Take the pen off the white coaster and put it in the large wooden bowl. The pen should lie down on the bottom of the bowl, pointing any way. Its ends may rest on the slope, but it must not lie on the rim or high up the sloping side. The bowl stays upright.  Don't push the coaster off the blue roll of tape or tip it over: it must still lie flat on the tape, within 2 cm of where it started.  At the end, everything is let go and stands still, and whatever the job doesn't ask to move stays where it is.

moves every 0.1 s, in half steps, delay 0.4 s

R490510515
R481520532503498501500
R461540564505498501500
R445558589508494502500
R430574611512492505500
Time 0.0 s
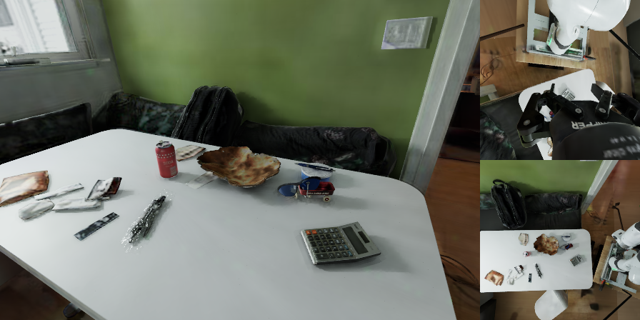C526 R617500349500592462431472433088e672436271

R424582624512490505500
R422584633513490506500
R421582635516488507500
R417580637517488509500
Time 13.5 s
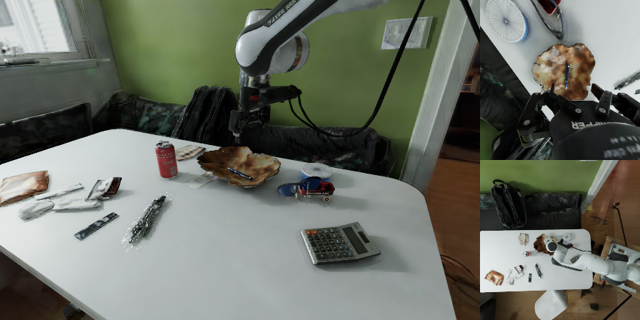C526 R504574427489599509427499432088e589473336

R495500503
R495500503
R495500503
R495500503
R495500503
R497500502
R497502502
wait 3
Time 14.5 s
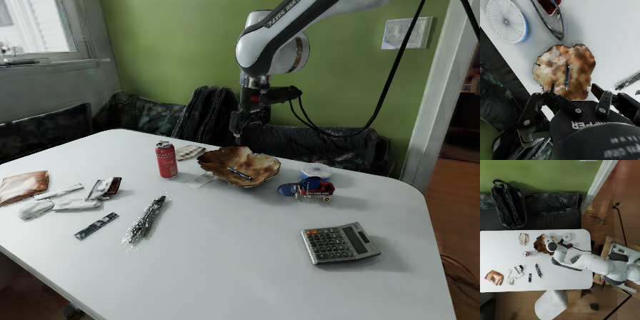C526 R504574427489599509427499432088e589473336

hold
hold
hold
hold
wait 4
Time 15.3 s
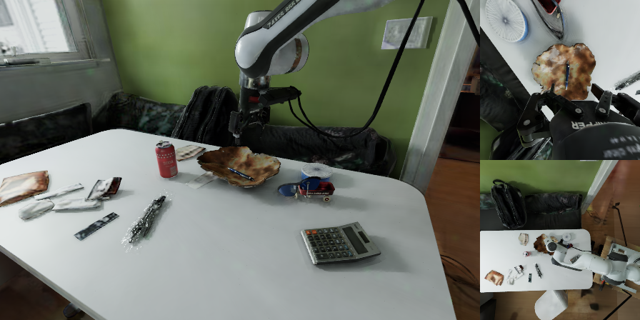C526 R504574427489599510427499432088e589473336

hold
hold
hold
hold
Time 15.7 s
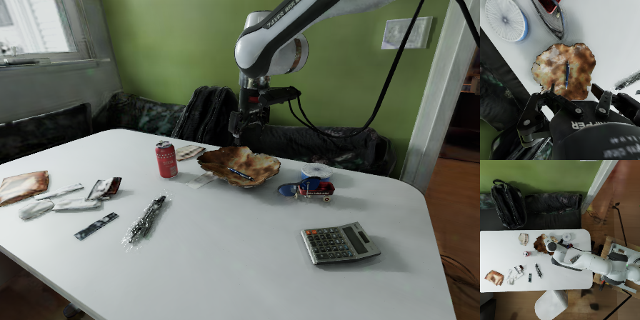C526 R504574427489599510427499432088e589473336

done
